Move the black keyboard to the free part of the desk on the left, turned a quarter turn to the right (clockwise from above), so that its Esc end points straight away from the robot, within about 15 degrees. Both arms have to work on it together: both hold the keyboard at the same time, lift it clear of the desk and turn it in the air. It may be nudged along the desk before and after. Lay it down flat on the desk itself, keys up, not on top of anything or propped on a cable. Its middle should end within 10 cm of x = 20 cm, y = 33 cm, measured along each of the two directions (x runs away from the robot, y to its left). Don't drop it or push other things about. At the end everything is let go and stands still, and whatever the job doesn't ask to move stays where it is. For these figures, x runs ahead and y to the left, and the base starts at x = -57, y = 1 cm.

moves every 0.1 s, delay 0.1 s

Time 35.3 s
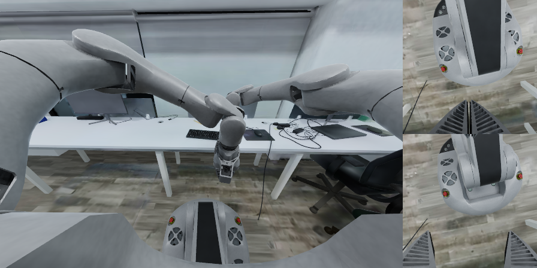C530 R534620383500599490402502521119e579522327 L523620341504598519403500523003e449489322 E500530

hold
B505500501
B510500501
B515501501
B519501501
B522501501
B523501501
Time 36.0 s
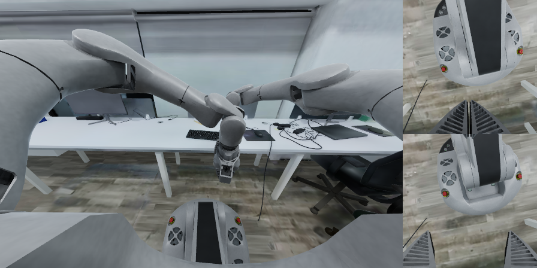C530 R534619383499599490402501521119e579522327 L523620341505598519403500523003e449489322 E500530

B523501501
B523501501
B523501502
B523502502
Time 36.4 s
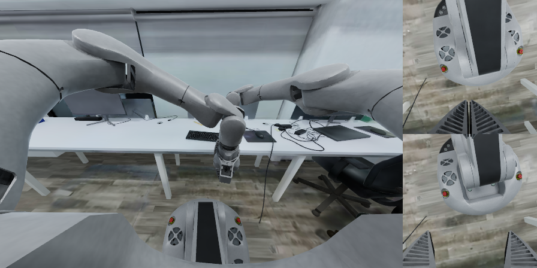C530 R534619383499599490402501521119e579522327 L523620341505598519403500523003e449489322 E500530

B523502501
B523502502
B523502501
B522502502
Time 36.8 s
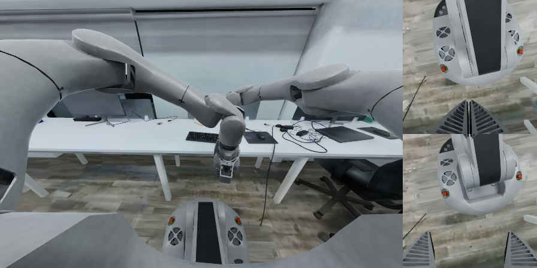C530 R534619383499599490402501521119e579522327 L523620341505598519403500523003e449489322 E500530

B522502502
B522502502
B523502502
B523502501
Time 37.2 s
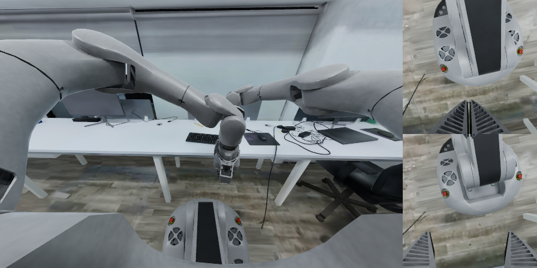C530 R534619383499599490402501521119e579522327 L523620341505598519403500523003e449489322 E500530

B523502501
B523502502
B523502502
B523502502
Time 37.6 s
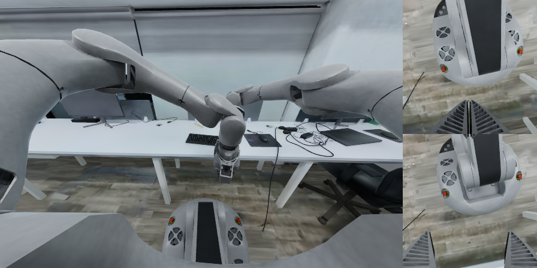C530 R534619383499599490402501521119e579522327 L523620341505598519403500523003e449489322 E500530

B523502501
B523502501
B523502502
B523502502
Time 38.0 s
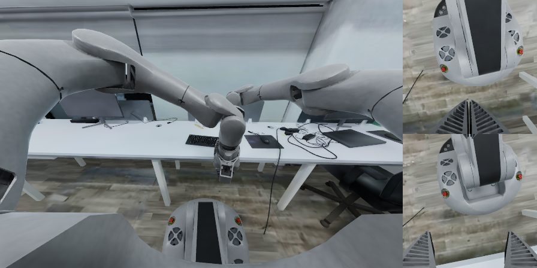C530 R534619383499599490402501521119e579522327 L523620341505598519403500523003e449489322 E500530

B523502502
B522502502
B522502502
B522502501
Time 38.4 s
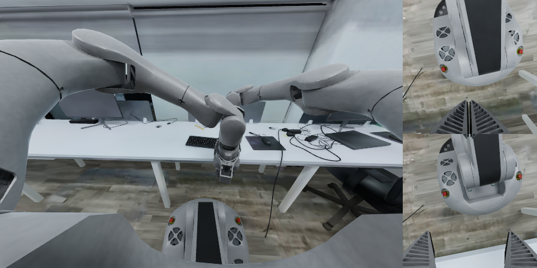C530 R534619383499599490402501521119e579522327 L523620341505598519403500523003e449489322 E500530

B523503501
B523503502
B523503502
B523502502
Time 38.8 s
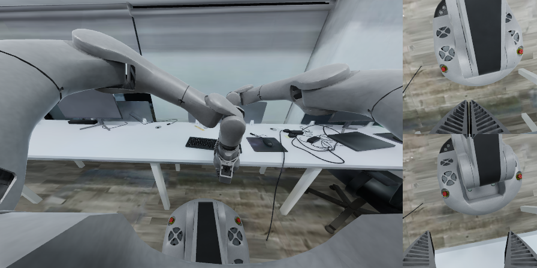C530 R534619383499599490402501521119e579522327 L523620341505598519403500523003e449489322 E500530

B523502502
B523502501
B523502501
B523502502
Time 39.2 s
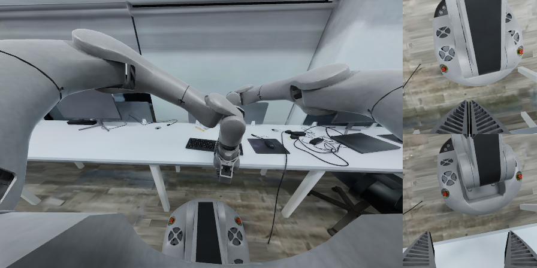C530 R534619383499599490402501521119e579522327 L523620341505598519403500523003e449489322 E500530

B523502502
B523502502
B523502502
B523502501
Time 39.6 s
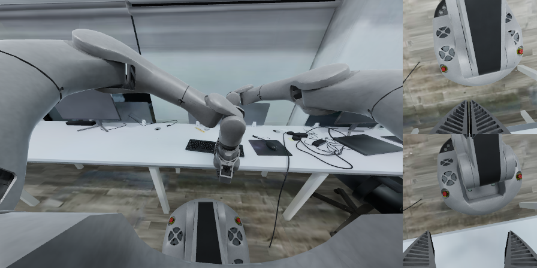C530 R534619383499599490402501521119e579522327 L523620341505598519403500523003e449489322 E500530

B522502501
B522502501
B522502502
B523502502
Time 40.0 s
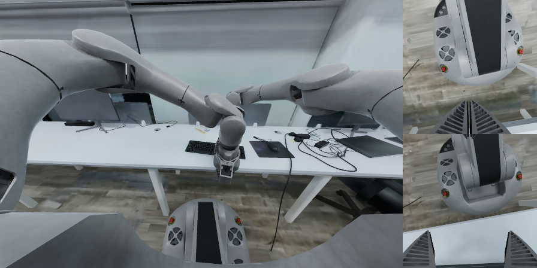C530 R534619383499599490402501521119e579522327 L523620341505598518403500523003e449489322 E500530

B523502502
B523502502
B523502502
B523502502
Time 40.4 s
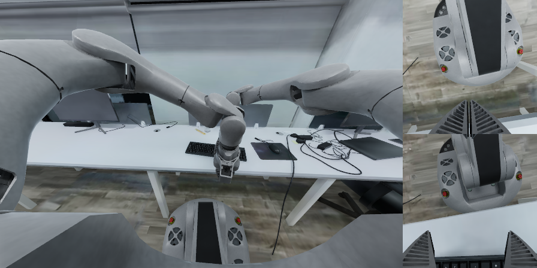C530 R534619383499599490402501521119e579522327 L523620341505598518403500523003e449489322 E500530

B523502502
B523502501
B523502501
B523502501
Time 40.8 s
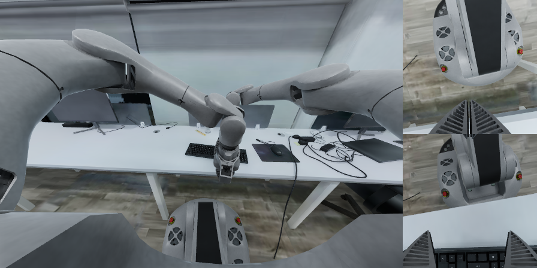C530 R534619383499599490402501521119e579522327 L523620341505598518403500523003e449489322 E500530

B523503502
B523503502
B523503502
B523502502
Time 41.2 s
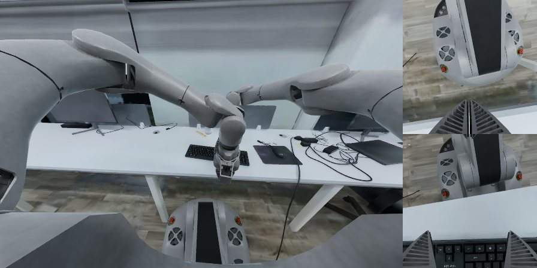C530 R534619383499599490402501521119e579522327 L523620341505598518403500523003e449489322 E500530

B522502502
B522502501
B522502501
B523502502
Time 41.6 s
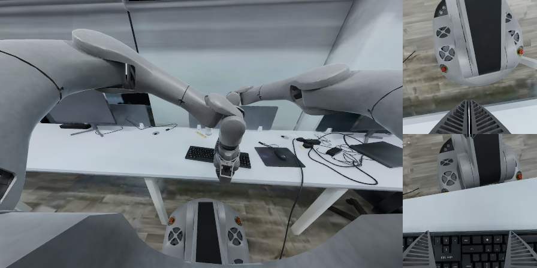C530 R534619383499599490402501521119e579522327 L523620341505598518403500523003e449489322 E500530

B523502502
B523502502
B523502501
B523502502
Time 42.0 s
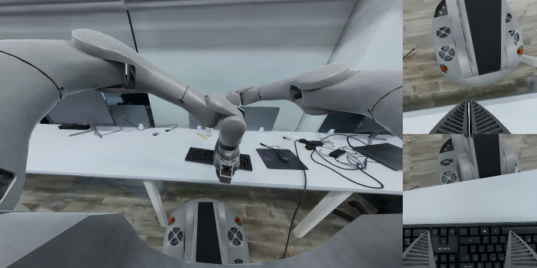C530 R534619383499599490402501521119e579522327 L523620341505598518403500523003e449489322 E500530

B523502502
B523502502
B523502502
B523502501
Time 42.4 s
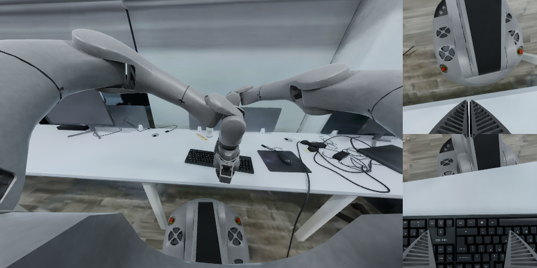C530 R534619383499599490402501521119e579522327 L523620341505598518403500523003e449489322 E500530

B523502501
B523502501
B523502502
B523502502
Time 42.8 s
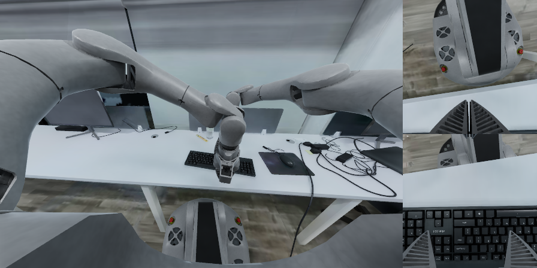C530 R534619383499599490402501521119e579522327 L523620341505598518403500523003e449489322 E500530

B522502502
B522502502
B522502502
B523502502
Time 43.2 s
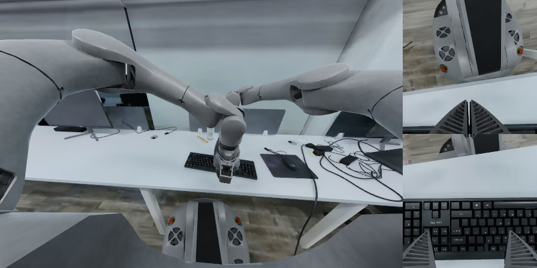C530 R534619383499599490402501521119e579522327 L523620341505598518403500523003e449489322 E500530

B523502501
B523502501
B523502501
B523502502
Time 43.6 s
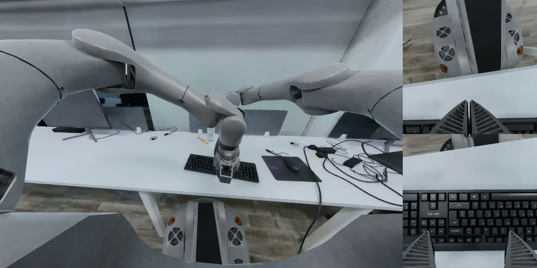C530 R534619383499599490402501521119e579522327 L523620341505598518403500523003e449489322 E500530

B523502502
B523502502
B523502502
B523502501
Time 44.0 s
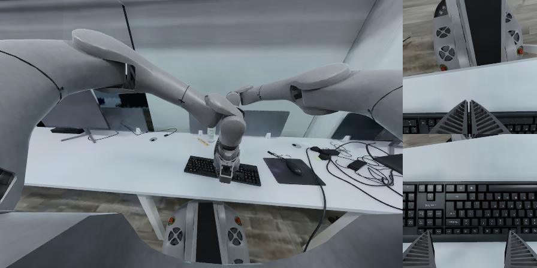C530 R534619383499599490402501521119e579522327 L523620341505598518403500523003e449489322 E500530

B523502501
B523502501
B523502502
B523502502
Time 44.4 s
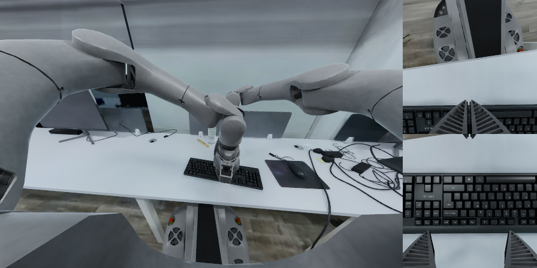C530 R534619383499599490402501521119e579522327 L523620341505598518403500523003e449489322 E500530

B522502502
B522502502
B522502502
B518502501
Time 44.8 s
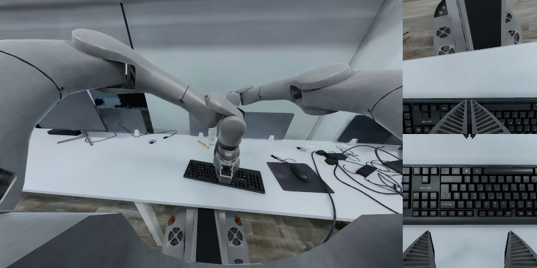C530 R534619383499599490402501521119e579522326 L523620341505598518403500523003e449489322 E500530

B513502501
B508502501
B505502500
hold
